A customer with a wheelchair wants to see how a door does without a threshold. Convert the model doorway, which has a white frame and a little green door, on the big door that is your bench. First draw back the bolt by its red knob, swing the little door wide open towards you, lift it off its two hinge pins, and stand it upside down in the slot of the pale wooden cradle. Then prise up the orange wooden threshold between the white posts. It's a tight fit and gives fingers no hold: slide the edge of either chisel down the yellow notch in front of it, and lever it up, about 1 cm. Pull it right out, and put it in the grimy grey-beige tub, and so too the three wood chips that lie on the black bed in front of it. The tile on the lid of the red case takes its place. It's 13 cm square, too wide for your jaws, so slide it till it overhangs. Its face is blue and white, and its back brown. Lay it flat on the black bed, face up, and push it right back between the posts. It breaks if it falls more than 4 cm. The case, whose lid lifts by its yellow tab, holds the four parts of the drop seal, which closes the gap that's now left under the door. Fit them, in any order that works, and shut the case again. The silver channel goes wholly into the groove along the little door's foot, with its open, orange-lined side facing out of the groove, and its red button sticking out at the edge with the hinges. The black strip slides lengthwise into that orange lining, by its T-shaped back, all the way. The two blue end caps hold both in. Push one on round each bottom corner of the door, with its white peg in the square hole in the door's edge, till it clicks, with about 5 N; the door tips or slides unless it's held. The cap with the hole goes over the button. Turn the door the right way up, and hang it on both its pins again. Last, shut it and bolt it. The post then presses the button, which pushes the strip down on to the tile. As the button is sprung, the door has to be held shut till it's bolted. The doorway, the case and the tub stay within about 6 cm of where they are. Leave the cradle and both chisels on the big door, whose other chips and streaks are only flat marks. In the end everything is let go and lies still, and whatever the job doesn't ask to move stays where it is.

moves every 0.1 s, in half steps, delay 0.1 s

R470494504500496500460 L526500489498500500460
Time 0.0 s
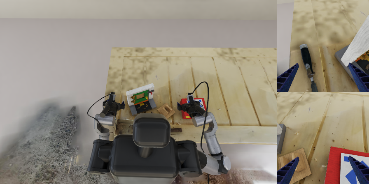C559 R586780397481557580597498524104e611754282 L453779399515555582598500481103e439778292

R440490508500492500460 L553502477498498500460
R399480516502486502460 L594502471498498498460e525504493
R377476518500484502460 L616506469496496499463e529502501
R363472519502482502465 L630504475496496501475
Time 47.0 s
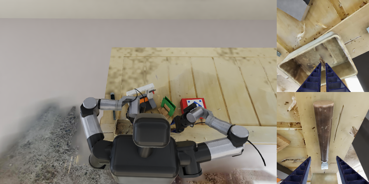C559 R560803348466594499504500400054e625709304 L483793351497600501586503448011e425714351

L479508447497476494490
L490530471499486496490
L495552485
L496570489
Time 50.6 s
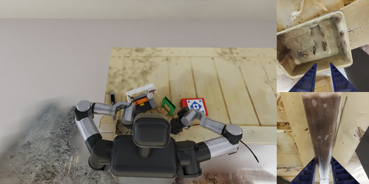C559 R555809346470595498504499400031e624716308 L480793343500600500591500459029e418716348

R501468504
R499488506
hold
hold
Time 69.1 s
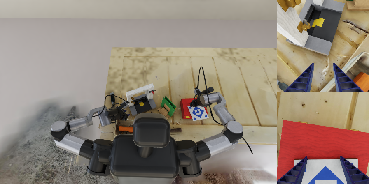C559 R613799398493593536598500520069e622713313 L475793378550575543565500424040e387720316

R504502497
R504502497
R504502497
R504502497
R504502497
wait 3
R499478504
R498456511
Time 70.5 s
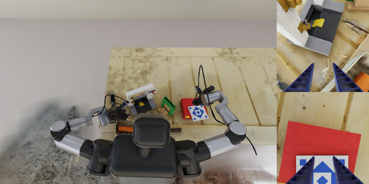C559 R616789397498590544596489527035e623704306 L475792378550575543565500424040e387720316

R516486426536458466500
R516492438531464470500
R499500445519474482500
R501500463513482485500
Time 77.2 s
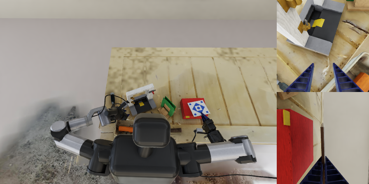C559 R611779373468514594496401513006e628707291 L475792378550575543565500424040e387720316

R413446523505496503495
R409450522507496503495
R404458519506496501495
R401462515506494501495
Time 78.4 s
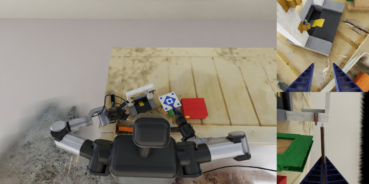C559 R552763377454508589489401503006e626715298 L475792378550575543565500424040e387720316

R400522481491488496495
R400530481489490496495
R404538486485492497495
R409550491481496498495
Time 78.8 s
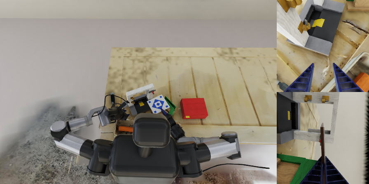C559 R532770374450517585484402510006e622729303 L475792378550575543565500424040e387720316

R417558502477502498495
R423568511475504499495
R435568523475508499495
R445568531475512499495e431568534
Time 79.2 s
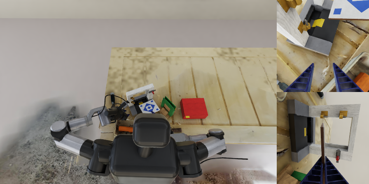C559 R519783376453532582483405527006e612743310 L475792378550575543565500424040e387720316

R461554530484510499495e447550519
R477546527492506502495
R488540523
R489530518
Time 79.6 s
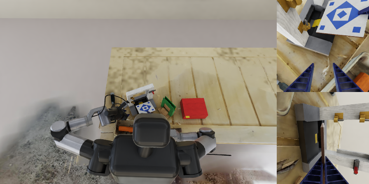C559 R512796382458541581484409538006e602752315 L475792378550575543565500424040e387720316

R492514510
R494502503
R494496499
R496498499
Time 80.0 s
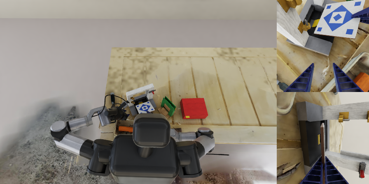C559 R512798383458541581484409538006e601753315 L475792378550575543565500424040e387720316

R496498499
R496498499
R496498499
R496498499
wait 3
R498500498498498502495
R498500498499496504495
hold
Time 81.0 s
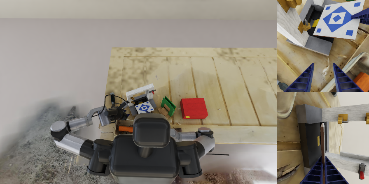C559 R511797383455540580486409538006e601753315 L475792378550575543565500424040e387720316

hold
R502506502
R502510502
R500514502
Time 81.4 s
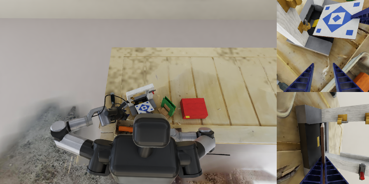C559 R511798384455540580485408537006e602753315 L475792378550575543565500424040e387720316

R498514500
R500516500
R500516500
R500512498
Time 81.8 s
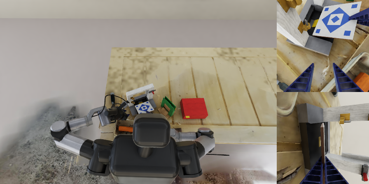C559 R511800384455540580486408537006e601753315 L475792378550575543565500424040e387720316

R500506498
hold
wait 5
R496500509
R493500518
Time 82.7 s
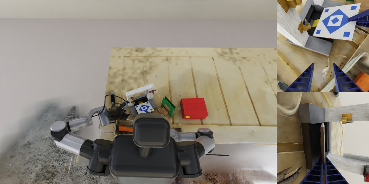C559 R510801384455540580486409538006e600754315 L475792378550575543565500424040e387720316

R492502522
R494506522500500498495
R496514513491500496514
R499520506484500493508
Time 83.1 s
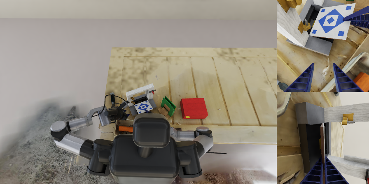C559 R509802388456542579485409539007e599754317 L475792378550575543565500424040e387720316

R502522500482500491511
R500516500482500491505
R500516500480500492512
R500516502480498492509
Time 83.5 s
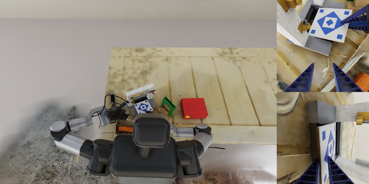C559 R510808387459557571479418554022e597750323 L475792378550575543565500424040e387720316

R501516504480498492517
R501516506478500490513
R503510504482502491507
R504502499486500492500
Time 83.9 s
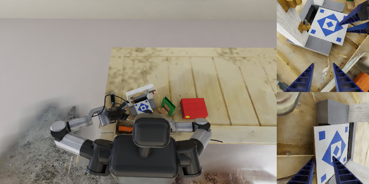C559 R509812387463570561475429566038e596746329 L475792378550575543565500424040e387720316

R509498484493500495500
R512488479
R510488476
R507484484
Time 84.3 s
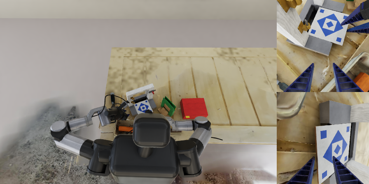C559 R511810383464572559473431568039e596744330 L475792378550575543565500424040e387720316

R505488493
R504494499
R504500501
hold
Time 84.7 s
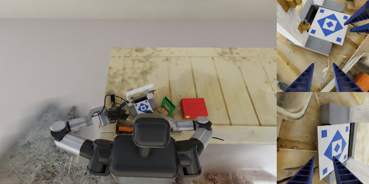C559 R511809382464572559473432568039e597744330 L475792378550575543565500424040e387720316

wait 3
R507508495498500500467
R510516488498500500467
R508520488500500498480
R503518493
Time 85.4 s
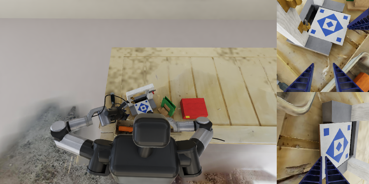C559 R512811381464572559473432568003e597744329 L475792378550575543565500424040e387720316

R497510505
R494506511
R491502518
R492500520
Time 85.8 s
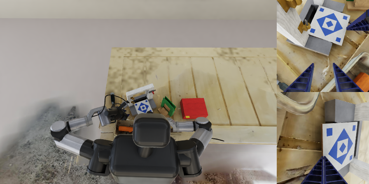C559 R512812383464573559473432568003e596744330 L475792378550575543565500424040e387720316

R492500520
R494502520
R493504518
R493504518
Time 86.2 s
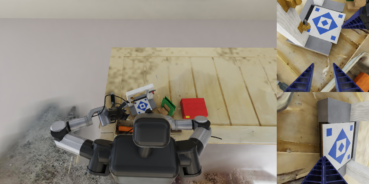C559 R510811387464572559473432568003e595744331 L475792378550575543565500424040e387720316

R495504515
R495504515
R498504509
R500504502
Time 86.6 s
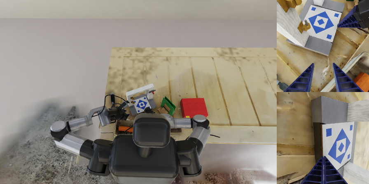C559 R509811390464572559473432568003e593743333 L475792378550575543565500424040e387720316

R502504500
R502504500
R502504500
R502504500
R502504500
R502504500
R500504500
R500504500
R502504500
R502504500
R502504500
R508478488
R516450477
R524426477498506511533
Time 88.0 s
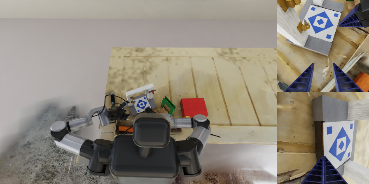C559 R511807388465573558473432569003e597741332 L475792378550575543565500424040e387720316

R533420479496514521533
R557414487491530536520
R570410492485540548500
R576412502484544552500
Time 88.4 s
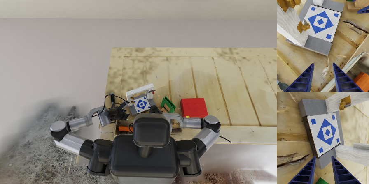C559 R522790386460568561505435576034e609732324 L475792378550575543565500424040e387720316

R573418506484544554500
R571432509482546552500e556454424
R569440511481546551500e545456428
R567450511482546552500
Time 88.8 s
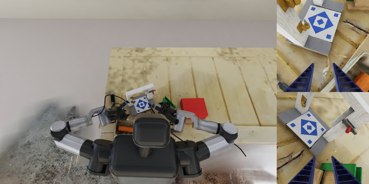C559 R534776387456561566548453574034e621722311 L475792378550575543565500424040e387720316

R567458509483548550500
R566472505481548551500
R562478502481546551500
R565488499481546551500
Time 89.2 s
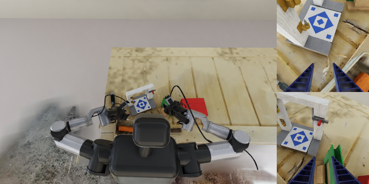C559 R548767389459553574583489554034e626713298 L475792378550575543565500424040e387720316

R564492496481546551500
R567504489479546551500
R564508485481546551500
R567516479481548551500e499544421
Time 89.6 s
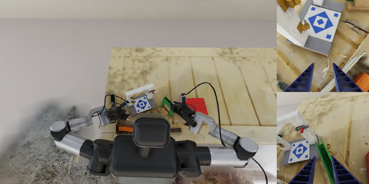C559 R562766388466549580592534518034e628710284 L475792378550575543565500424040e387720316

R564520475481548551500e491556414
R565528469480550553500
R564532465480550553500
R563542457481550551500
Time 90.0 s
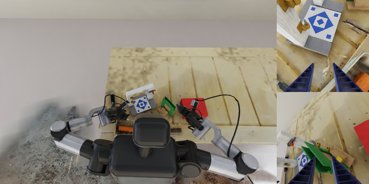C559 R573770383475549584576564485034e626718270 L475792378550575543565500424040e387720316

R565550455481550549500
R563564447479552549500
R564570443481552549500
R554572445484546542500
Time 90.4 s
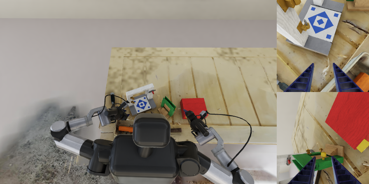C559 R588783372489555583531581451034e617729252 L475792378550575543565500424040e387720316

R549570448484542534500e444544444
R531554461489530525500e453536460
R521540473493520516500
R511520486497510507500
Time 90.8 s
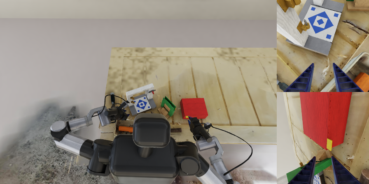C559 R595794364497560580503580440034e609735244 L475792378550575543565500424040e387720316

R505508493
hold
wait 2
R500514512
R503526526498502500500
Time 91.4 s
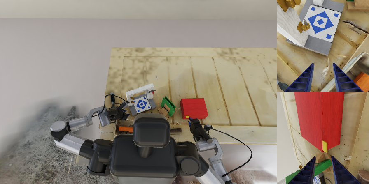C559 R596795364498560580502580440034e607738244 L475792378550575543565500424040e387720316

R502528532498502500486
R500524533500502500486
R497520527500502502491
R496516523
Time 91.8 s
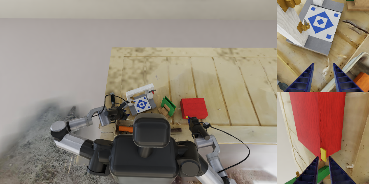C559 R596800370499561580501580439021e608743249 L475792378550575543565500424040e387720316

R499488515496500501500
R499460506492500500500
R500436510491498498500
R499432515491498498500
